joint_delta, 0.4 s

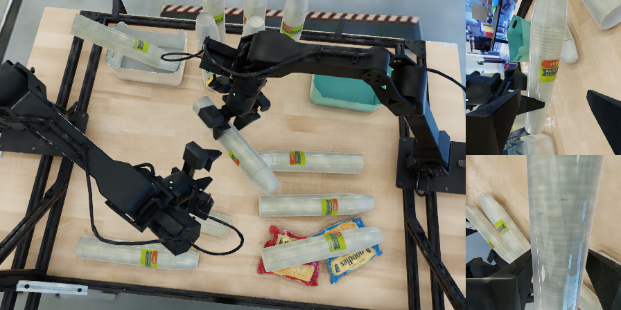R joints -10 128 115 -63 -28 44, 2 33 127, -42 28 -86, 53 -69 -48, 49. L joints -32 107 82 -49 -55 6, -94 54 167, 61 -57 -55, -53 22 -82, 72. Camera -297 2 891, 31 1 -95, 9 -100 1

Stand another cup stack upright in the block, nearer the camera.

R517528541505497560459 L491536551469490556502
